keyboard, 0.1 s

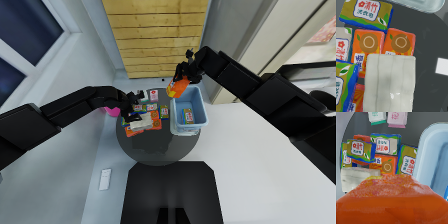R 63 382 401, -50 85 17, 86 47 22, 70. L -157 482 289, 42 90 14, 30 1 -95, 99. Base. Camera 691, 0 86 51, 100 0 0

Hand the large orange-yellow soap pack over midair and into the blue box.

R> d8 w6 i1 e1 l4 x20 L> a12 f10 s2 k1 j3
